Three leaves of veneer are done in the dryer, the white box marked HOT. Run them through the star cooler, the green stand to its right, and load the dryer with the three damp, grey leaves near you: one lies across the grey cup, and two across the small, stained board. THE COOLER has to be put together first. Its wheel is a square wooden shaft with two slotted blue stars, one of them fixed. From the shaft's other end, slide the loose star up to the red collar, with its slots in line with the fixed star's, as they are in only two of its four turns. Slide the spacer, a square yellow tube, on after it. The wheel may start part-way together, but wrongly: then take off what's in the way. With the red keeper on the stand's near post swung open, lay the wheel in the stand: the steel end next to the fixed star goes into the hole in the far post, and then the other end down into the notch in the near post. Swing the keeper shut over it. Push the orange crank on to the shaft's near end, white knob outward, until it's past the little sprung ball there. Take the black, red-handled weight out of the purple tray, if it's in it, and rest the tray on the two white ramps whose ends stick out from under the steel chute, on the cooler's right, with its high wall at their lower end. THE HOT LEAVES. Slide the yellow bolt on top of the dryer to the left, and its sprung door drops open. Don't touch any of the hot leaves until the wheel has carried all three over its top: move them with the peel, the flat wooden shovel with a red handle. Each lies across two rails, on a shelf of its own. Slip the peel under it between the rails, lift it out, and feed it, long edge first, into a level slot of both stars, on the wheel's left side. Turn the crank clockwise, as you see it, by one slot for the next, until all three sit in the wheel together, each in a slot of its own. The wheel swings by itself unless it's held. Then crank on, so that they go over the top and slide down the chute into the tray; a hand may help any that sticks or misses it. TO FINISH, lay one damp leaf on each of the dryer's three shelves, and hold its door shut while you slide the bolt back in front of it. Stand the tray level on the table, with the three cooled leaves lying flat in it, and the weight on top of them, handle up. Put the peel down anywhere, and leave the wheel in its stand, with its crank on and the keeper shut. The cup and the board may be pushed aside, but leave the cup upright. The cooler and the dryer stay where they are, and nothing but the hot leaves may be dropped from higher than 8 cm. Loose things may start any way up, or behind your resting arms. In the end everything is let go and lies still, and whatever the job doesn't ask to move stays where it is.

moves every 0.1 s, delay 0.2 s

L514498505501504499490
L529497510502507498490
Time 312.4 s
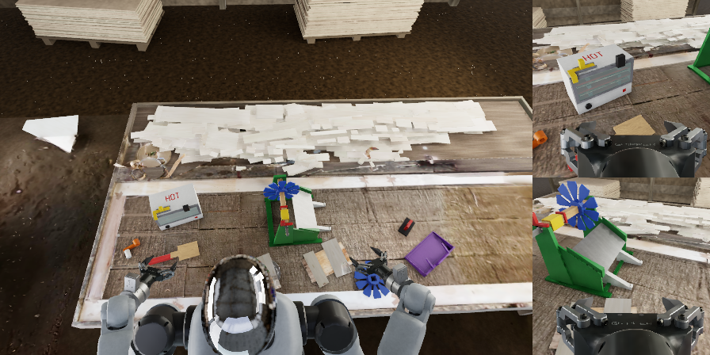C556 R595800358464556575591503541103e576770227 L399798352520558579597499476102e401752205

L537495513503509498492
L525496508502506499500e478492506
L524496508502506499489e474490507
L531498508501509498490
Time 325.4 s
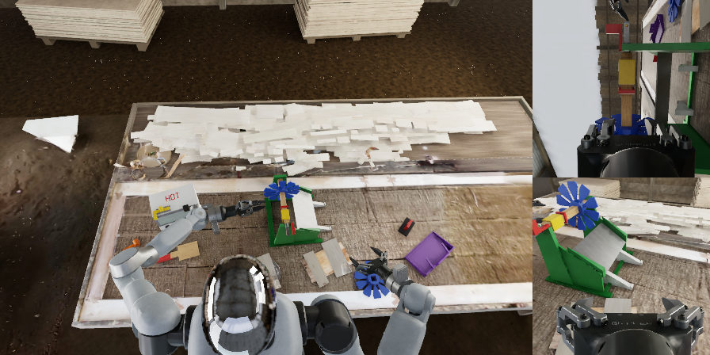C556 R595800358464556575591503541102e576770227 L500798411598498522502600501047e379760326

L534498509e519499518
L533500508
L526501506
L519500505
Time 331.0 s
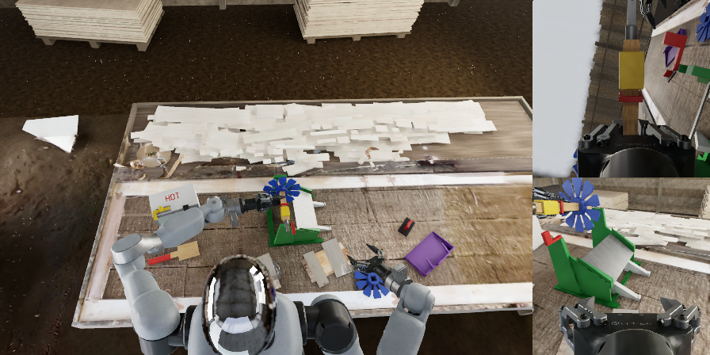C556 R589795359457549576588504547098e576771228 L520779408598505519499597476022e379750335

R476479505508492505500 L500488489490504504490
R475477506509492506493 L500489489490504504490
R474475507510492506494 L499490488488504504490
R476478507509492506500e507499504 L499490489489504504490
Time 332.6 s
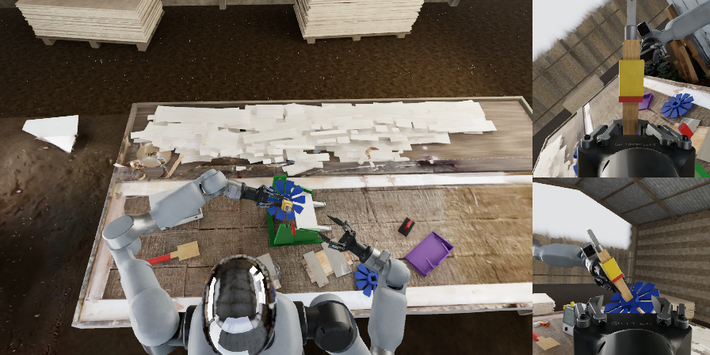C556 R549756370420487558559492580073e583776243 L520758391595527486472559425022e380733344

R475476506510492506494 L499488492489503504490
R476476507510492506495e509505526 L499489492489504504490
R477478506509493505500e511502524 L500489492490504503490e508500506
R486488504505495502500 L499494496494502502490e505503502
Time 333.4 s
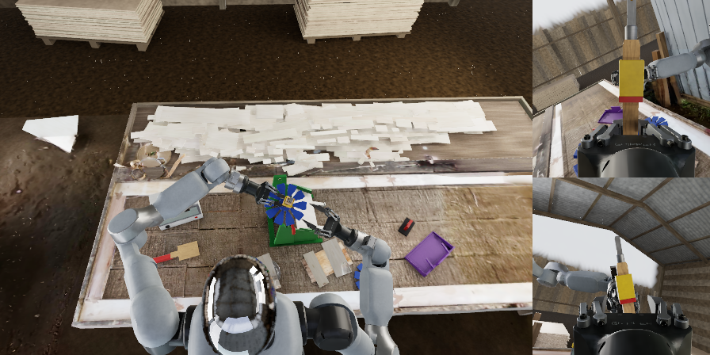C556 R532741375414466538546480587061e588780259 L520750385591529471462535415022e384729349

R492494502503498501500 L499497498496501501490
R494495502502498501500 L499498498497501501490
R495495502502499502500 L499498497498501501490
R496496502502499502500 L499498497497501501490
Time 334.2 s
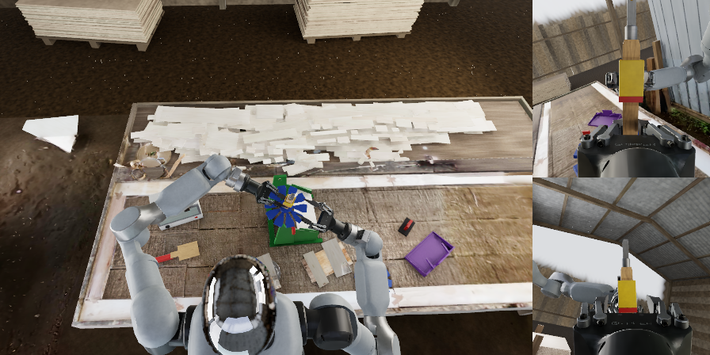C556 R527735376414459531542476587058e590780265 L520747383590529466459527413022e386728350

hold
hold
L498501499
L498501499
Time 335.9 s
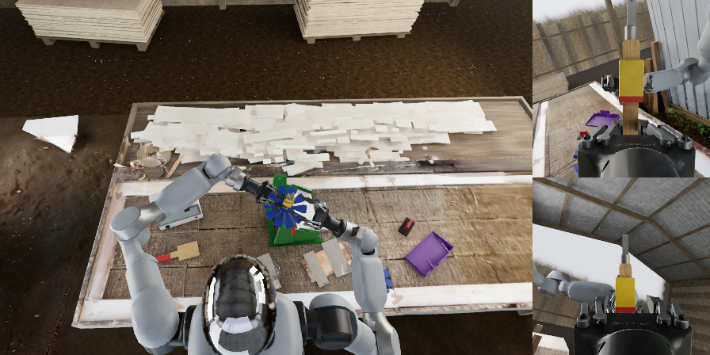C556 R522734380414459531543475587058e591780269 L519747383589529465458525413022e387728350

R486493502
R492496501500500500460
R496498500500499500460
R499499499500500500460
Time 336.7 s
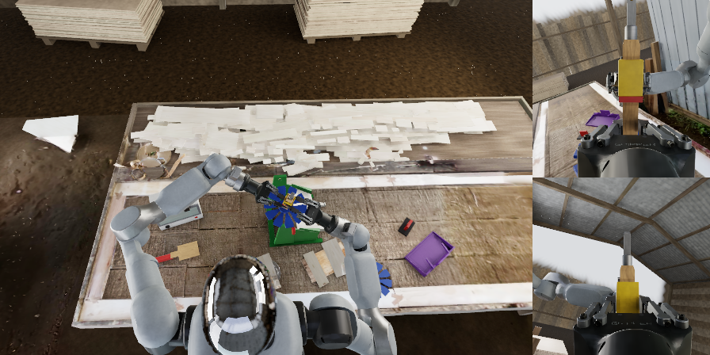C556 R515731382414459530543475587032e589782272 L519747383589529465458525413022e387728350

R500491497
R500488496
R500488496
R501483494
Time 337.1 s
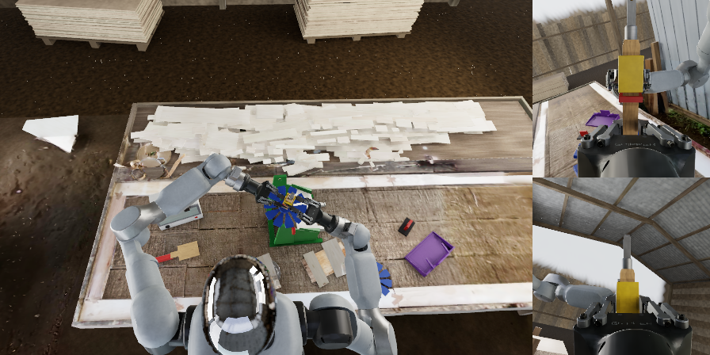C556 R515730381414459531543475587032e589782272 L519747383589529465458525413022e387728350

R501478492
R501474491
R501474491
R501473490
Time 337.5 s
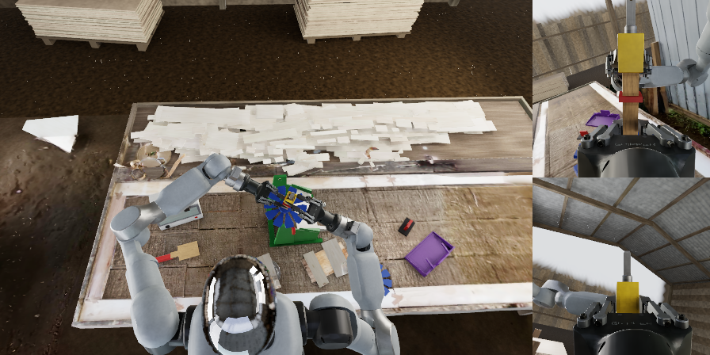C556 R516722379414459531543476587032e591780272 L519747383589529465458525413022e387728350

R500473490
R500473490
R500473490
R500473490e502499507
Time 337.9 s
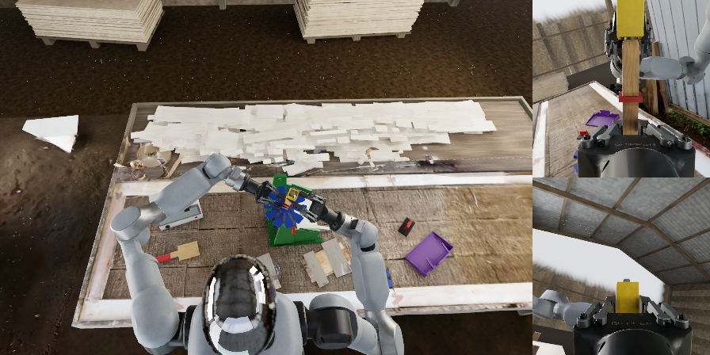C556 R516712376414458531543476587032e594778272 L519747383589529465458525413022e387728350

R500473490e502499508
R500472490
R500472490
R500483493
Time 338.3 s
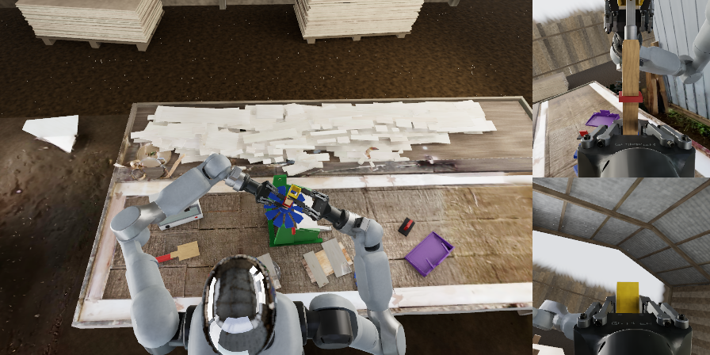C556 R516702373414458531543476587032e595777274 L519747383589529465458525413022e387728350

R499494496
hold
hold
L504505514500498500490
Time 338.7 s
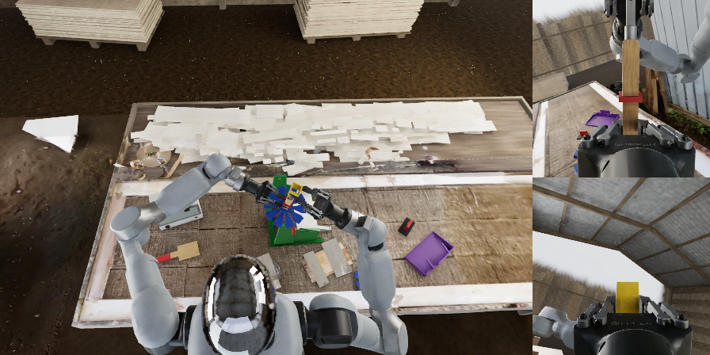C556 R517696371414458531543475587032e597776276 L519747383589529465458525413022e387728350

L508509528500495500490
L507510529500495500490
L506510531500495500490
L507511534500494500490
L506510530499494500490
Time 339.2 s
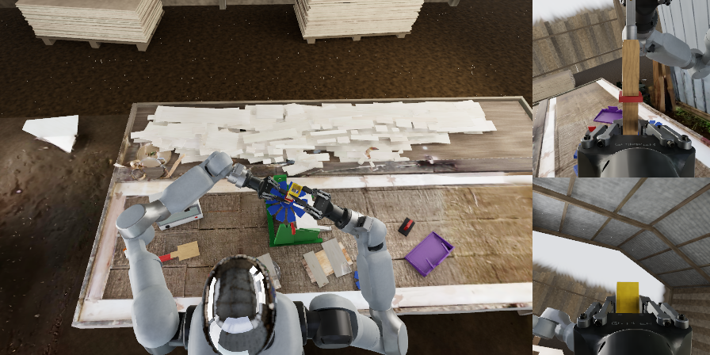C556 R516696371414458530543475587032e597776276 L522750391591529469462526411022e391729352

R495515503497501496490 L505510527499495500490e514508504
R490529505494503493490 L506510527500495500490e516509505
R488535505492503492490 L507508529500495499490
R491523501494502495490 L504504521500496499490
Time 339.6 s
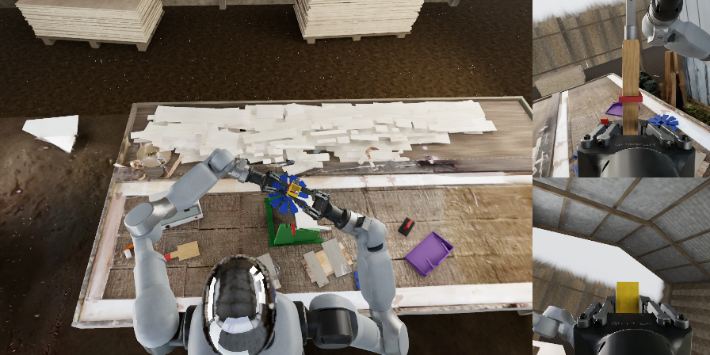C556 R515700372413462533543476587032e597776274 L525754402592529475468525409022e396731354

R491524502494502494490 L501502510
R489530503493503492490 L500500504
R488535504492503492490 L500499502
R491524501494501495490
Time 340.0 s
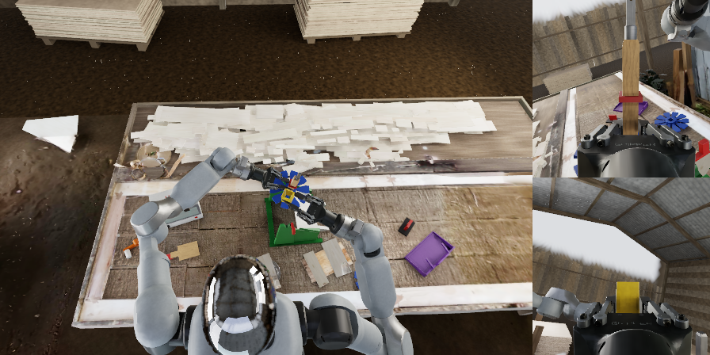C556 R512711373412474540545480587032e598774269 L526756408593529479471526408022e400732356

R490524502494501495490
R489530504493503492490
R486536503492503491490
R490524500495501495490e501498497
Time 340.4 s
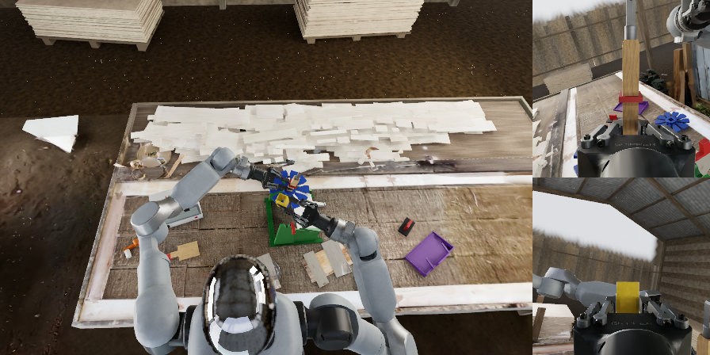C556 R508723375412486545547484587032e600772266 L526756408594528479472526408022e400732356

R490524500494501495490e501499499
R489530504493502493490
R486534503492502492490
R490523501494502495490
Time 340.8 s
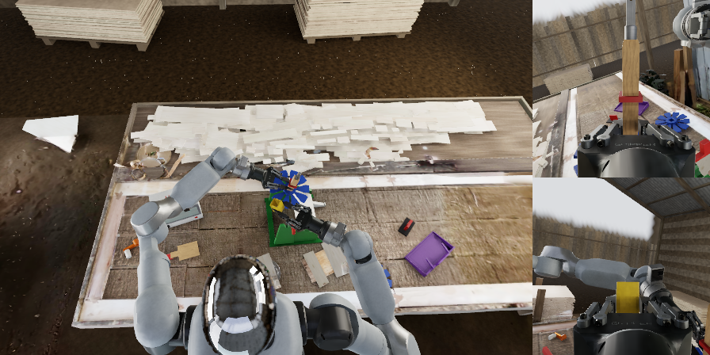C556 R505735376413499549549488586032e601770264 L526755408594528479472526408022e400732356

R490523501495502495490
R489530503493502493490e513488507
R487535502492502492490e516484512
R490523500495501494490
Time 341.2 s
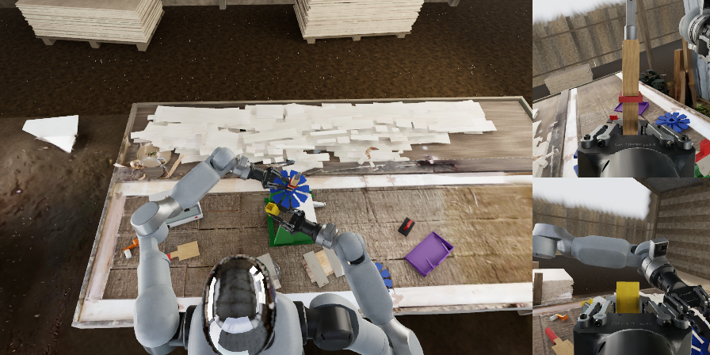C556 R501746378416512553552492585032e603768265 L526755408594528479472526408022e400732356

R489524500494501494490
R489529504493503492490
R487533503492503492490e512488523
R490521501495501495490e515482519
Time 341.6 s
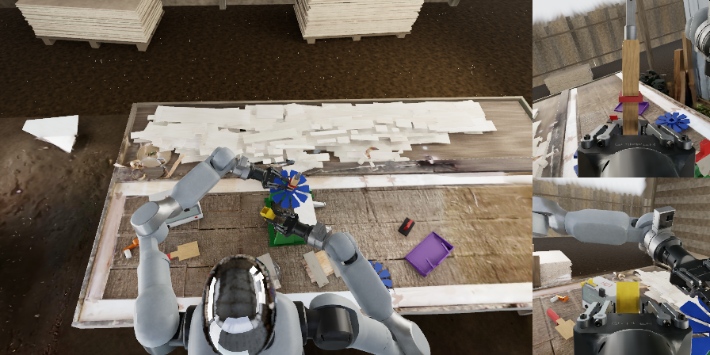C556 R498758379420525554555495584032e607765270 L526755408594528479472526408022e400732356

R491525500494501494490
R491532503493503493490
R488535503492503492490e500500527
R491521502494502495490e507490523
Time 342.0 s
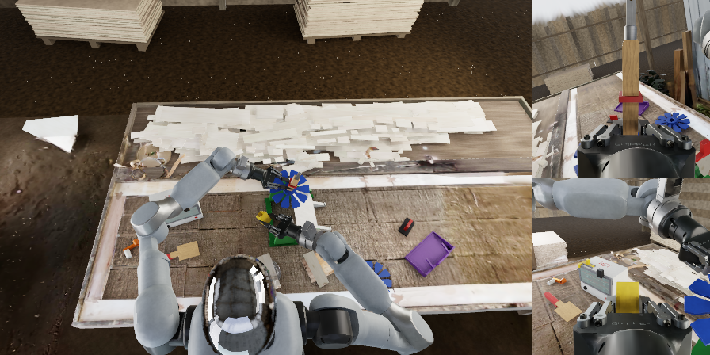C556 R495767380424536554557497582032e610762276 L526755408594528479472526408022e400732356

R493523501494502494490
R493531502493504493490
R492537501491504491490
R493537501491504491490e507470550
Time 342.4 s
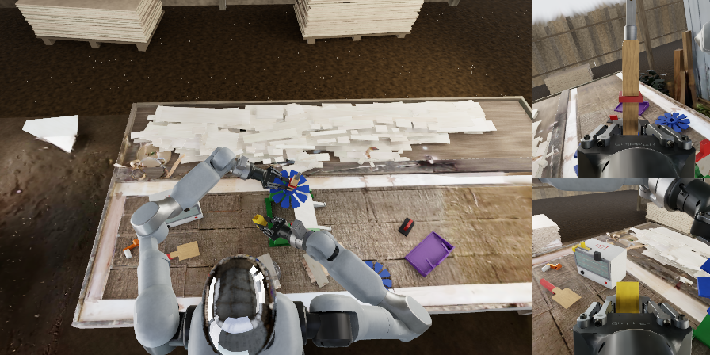C556 R491780381431549554562500579032e612759288 L526755408594528479472526408022e400732356

R495537503492505490490 Le500495501
R495535502492505491490 Le500495501
R493534500491504492490e489488543
R494535501491505491490e485490543 L499499501
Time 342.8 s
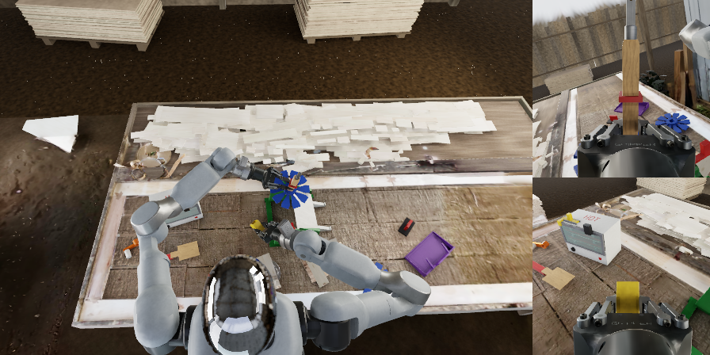C556 R489794381442564551568503573032e613750305 L527756408594528479472525407022e400732356

R496531502492505492490
R495532500492505492490
R497536501491507491490
R496531500492506493490
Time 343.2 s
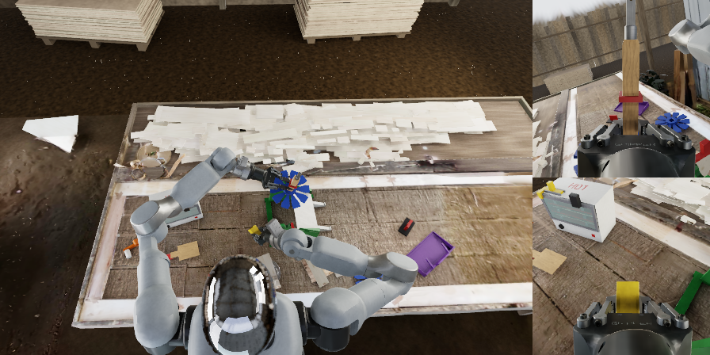C556 R487808381454576546574504567032e607748320 L527756408594528479472526408022e400731356

R496530500492506493490e478503526
R498535500491507492490e474502528
R497530502493506493490
R498531501492506492490
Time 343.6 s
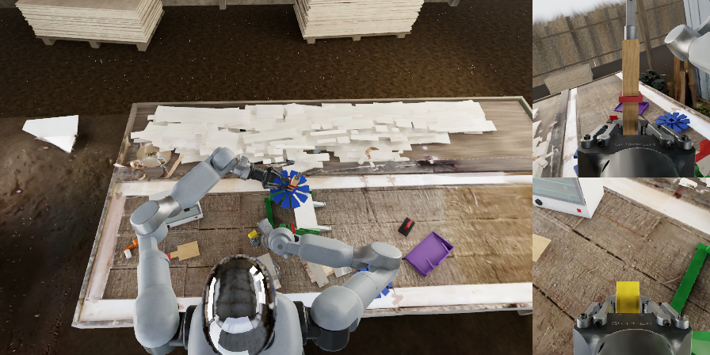C556 R486821380467586539580504559032e598751330 L526756408594528479472526408022e400731356

R498533500491507492490e471501525
R497531500492506493490e474495525
R501525504495505494490
R500522503496504496490
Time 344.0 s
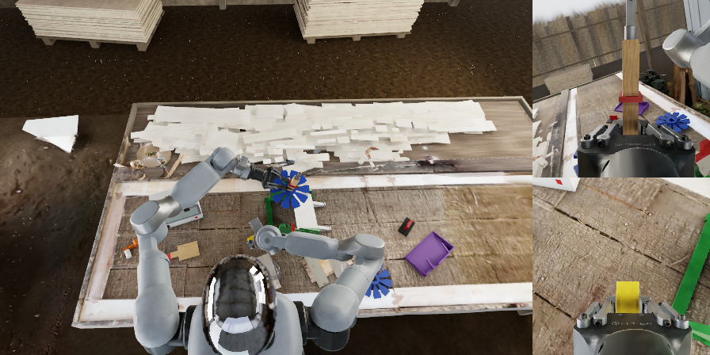C556 R484833378479593531586502552032e588753339 L526756408594528479472526408022e400731356

R500519501497503497490e487493514
R500516499497502497490e489487516
R502511503498501497490
R501509503
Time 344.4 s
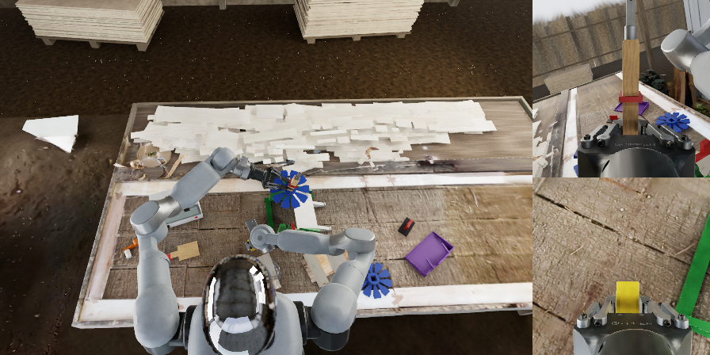C556 R484840378485595526588501547032e583752344 L526756408594528479472526408022e400731356

R501508501e494487511
R500508500e494484513
R502506503
R501506502
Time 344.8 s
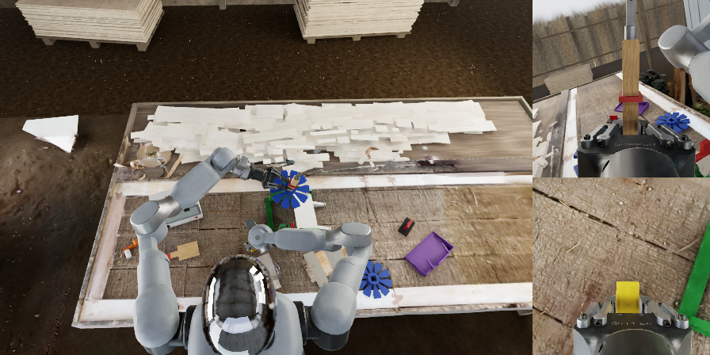C556 R484845379487596524588500547032e580748348 L526756408594528479472526408022e400731356

R500506501
R500505500e494488509
R501503500500501500527e495487509
R502500503501500499527
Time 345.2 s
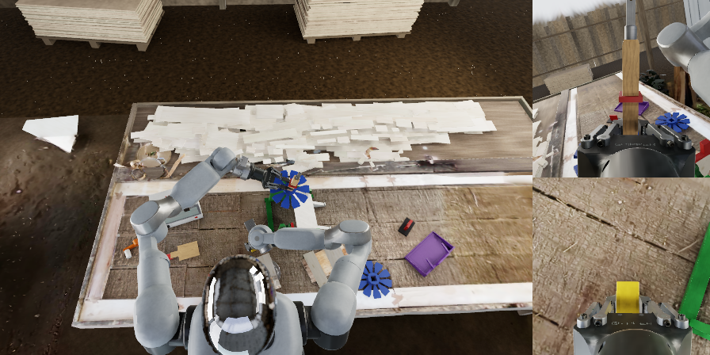C556 R484847379488596524588500547032e579746349 L526756408594528479472526408022e400731356

R501500501500500499524
R500501500500500500508
hold
hold
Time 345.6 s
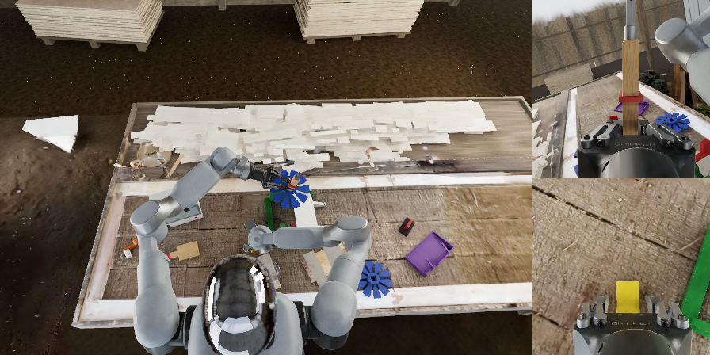C556 R484847379488596525588499547057e578743351 L526756408594528479472526408022e400731356

hold
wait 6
R503481496
R505463491
R513454485501501498500
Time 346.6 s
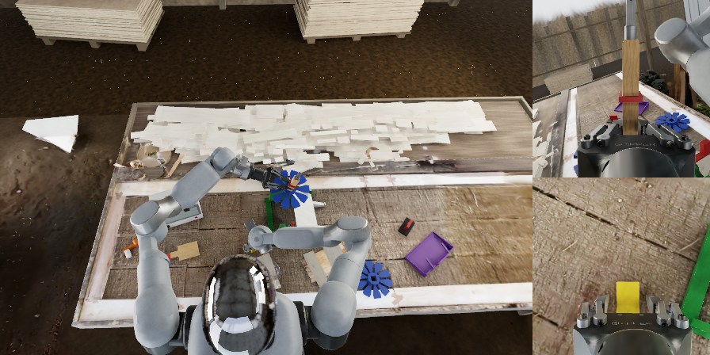C556 R485846378488596525589499546057e579742351 L526756408594528479472526408022e400731356

R522456479502502495500
R526468478502502495500e516474499
R525476481503502497500e516474498
R529482483503502496500
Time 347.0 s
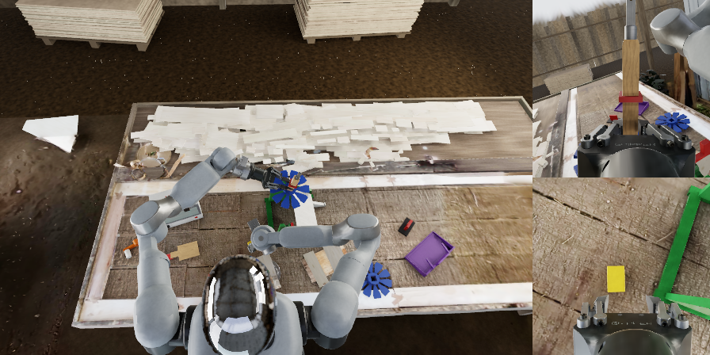C556 R492831373494596526590494543057e585736351 L526756408594528479472526408022e400731356

R518489487
R519493489
R528494488501501500500e523483486
R535494486502501499500e528481481
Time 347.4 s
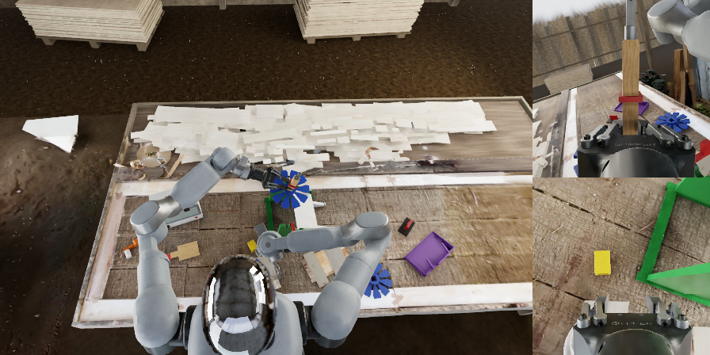C556 R502825367498596529591489540057e591729349 L526756408594528479472526408022e400731356

R522496490
R522498489501500500505
R528498490502501501505
R536500486
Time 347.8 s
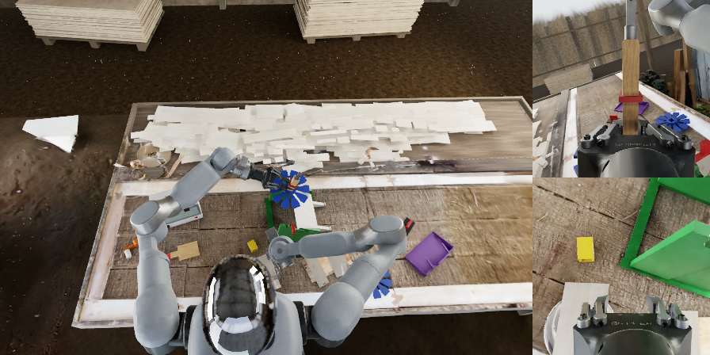C556 R512824364500595532591487539058e600724342 L526756408594528479472526408022e400731356

R524500489
R524501491501500501500
R529501491502500502500
R537503486501501502500
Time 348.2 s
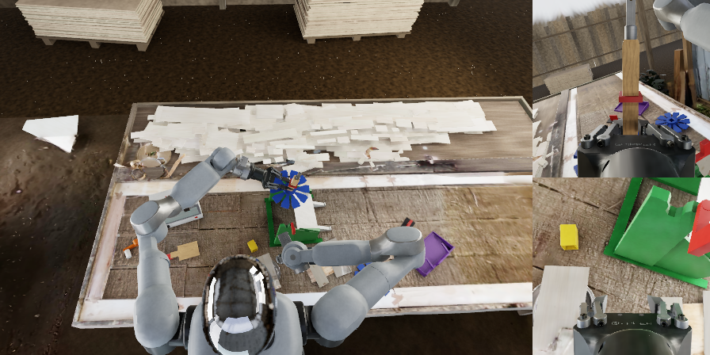C556 R523824360500594533592487537062e609722332 L526756408594528479472526408022e400731356

R524501489
R525502490
R528501491501500502500
R537503489501501502500
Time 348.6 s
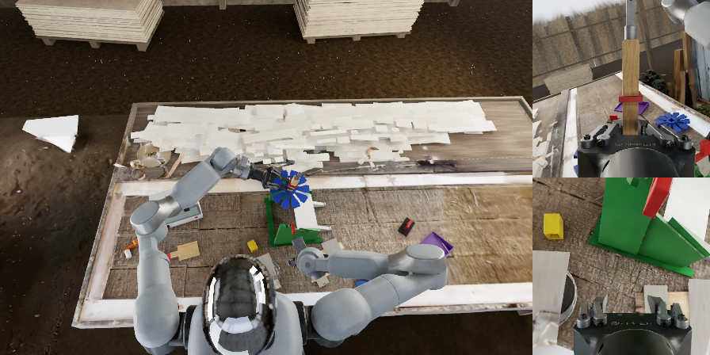C556 R535824357497593536592489537062e620718314 L526756408594528479472526408022e400731356

R525502491
R525502492501502501505
R529501492502501502505
R538504487
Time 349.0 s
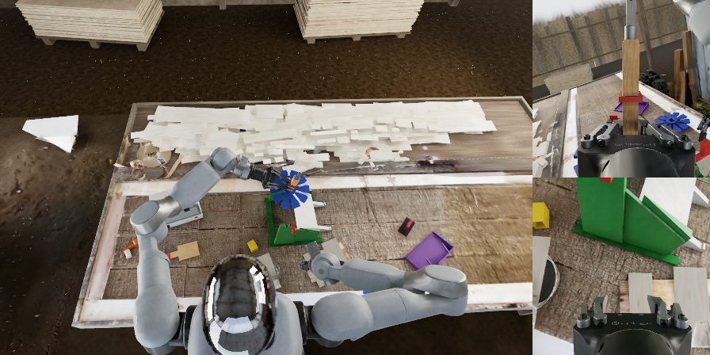C556 R546825354495593537592491537062e625714296 L526756408594528479472526408022e400731356

R525503491500501501500
R525503492501501501500
R531503491501501501500
R540505488501502501500
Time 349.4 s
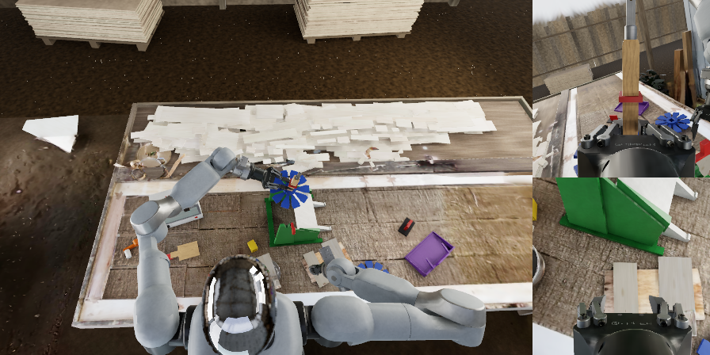C556 R557826351492592539593492537066e627711278 L526756408594528479472526408022e400731356

R527503493
R527502493501502501500e495486479
R530501493e494482477
R541505488501502501500
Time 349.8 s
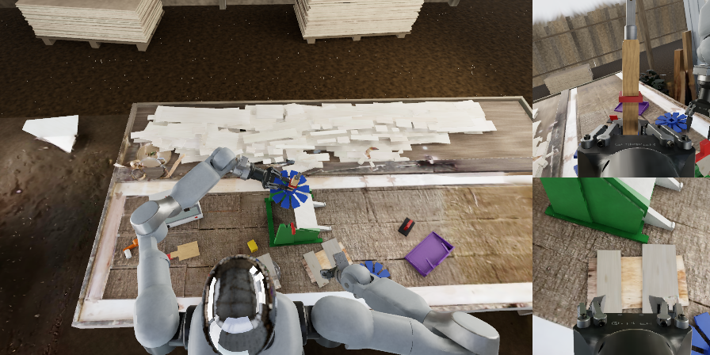C556 R568827348492591541593493535066e625707264 L526756408594528479472526408022e400731356

R527503493
R528503493
R530502493501500501500
R541503491502502501500e493482488
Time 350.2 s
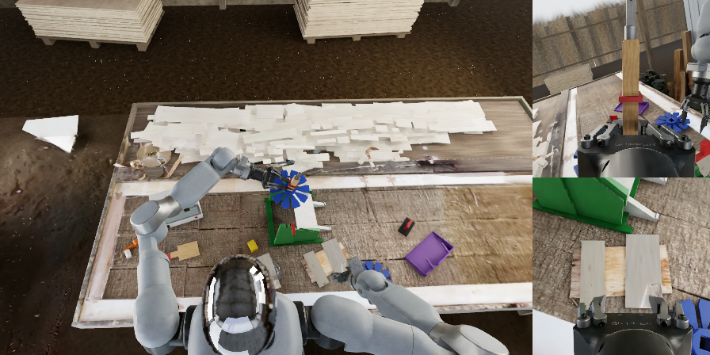C556 R579828344489590543594495535066e622701254 L526756408594528479472526408022e400731356

R529503493e496486495
R528503492500501500505
R530502492502500502505
R541504490
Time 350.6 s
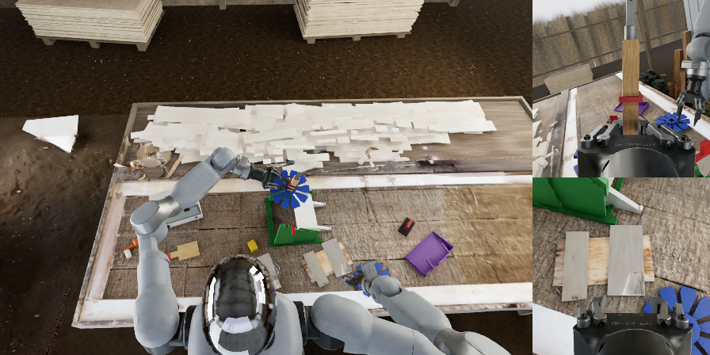C556 R590829342489589545594495533066e621697251 L526756408594528479472526408022e400731356

R529504492
R527503493501501501500
R530502492
R539504488501502500500e499492503
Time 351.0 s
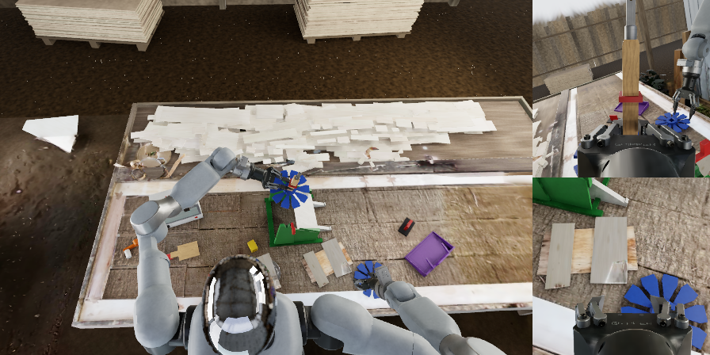C556 R602830339486587547594497534070e619694248 L526756408594528479472526408022e400731356

R527503493e501493505
R522503493500501501500
R518502497
R520503496
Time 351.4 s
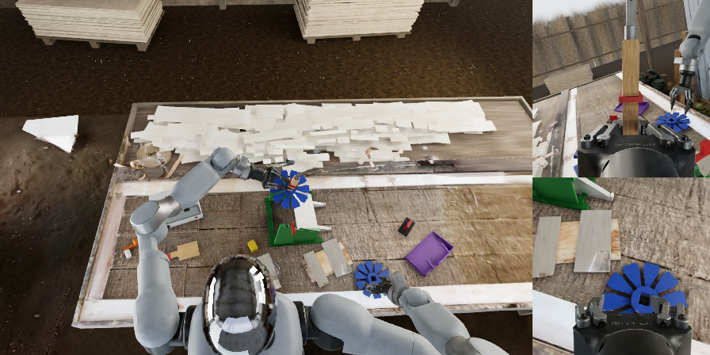C556 R613830335485586549595498532070e618692248 L526756408594528479472526408022e400731356

R514502497501500501500
R511501498
R510502498
R507501500
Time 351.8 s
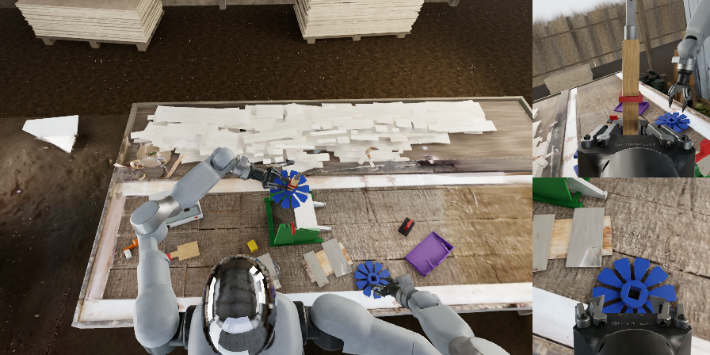C556 R619831334484585549595499532070e619692248 L526756408594528479472526408022e400731356

R505501500
R505501500
R505501500
R505501500501500501500
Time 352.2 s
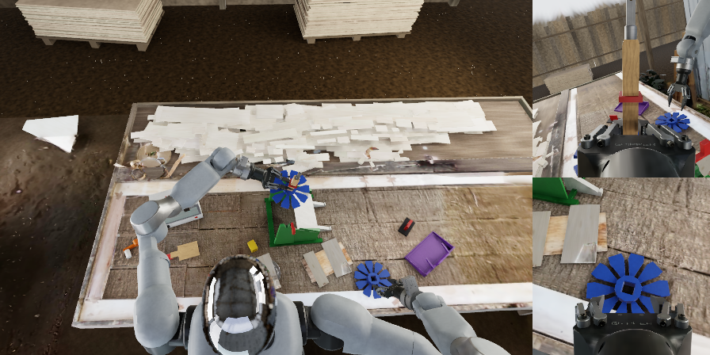C556 R623831333484585550595499532070e619692248 L526756408594528479472526408022e400731356

R502500501
hold
R499500502
R499500502
